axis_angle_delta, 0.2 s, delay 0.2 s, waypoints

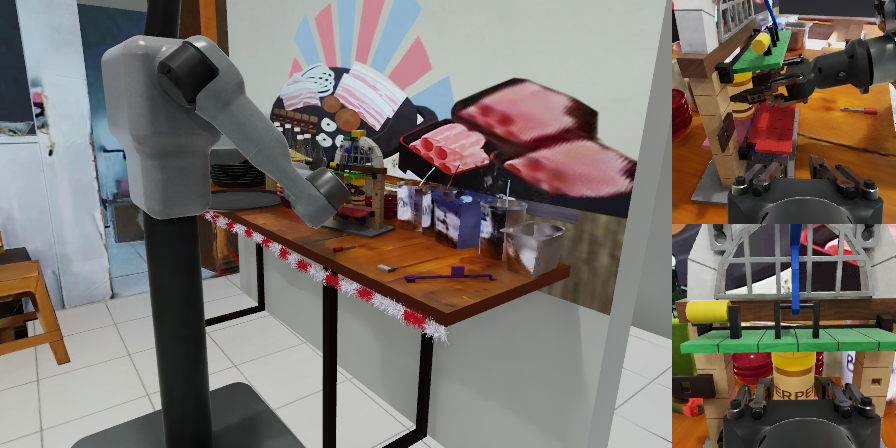R 629 54 124, 93 25 -26, 26 -97 1, 47. L 502 145 105, 27 -82 -50, -95 -31 0, 25. Camera -308 -1114 399, 57 78 -25, 81 -58 1

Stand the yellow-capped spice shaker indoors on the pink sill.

right position: 0.9 0.3 0.0; rotation: 0.36 -0.19 -0.91 0.7; gripper: 3.1
left position: 0.0 0.0 0.0; rotation: 0.87 -0.48 -0.11 0.3; gripper: 2.5
